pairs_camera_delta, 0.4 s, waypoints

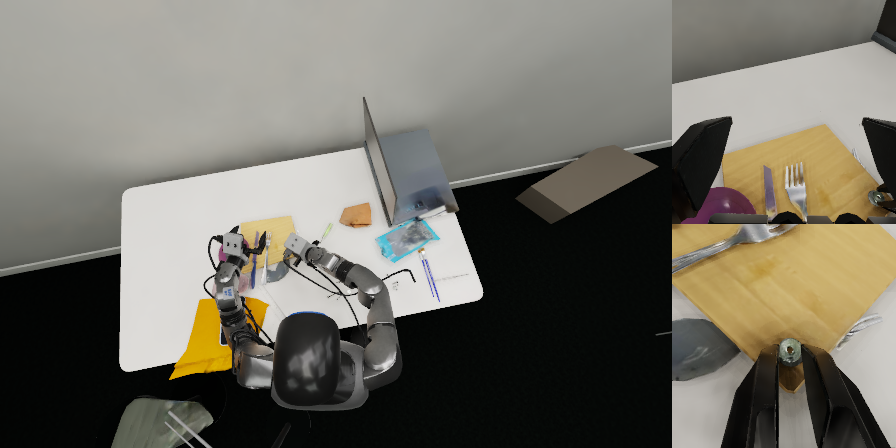R -137 88 1058, -60 -8 80, 47 -84 27, 13. L -255 22 938, 22 -76 61, 97 19 -11, 82. Camera 1056, -1 -33 -94

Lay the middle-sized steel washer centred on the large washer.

R: position x=+1 y=+1 z=+4 rotation rx=+0.1 ry=+0.4 rz=-0.3 grip=-4 | L: position x=+0 y=+0 z=+0
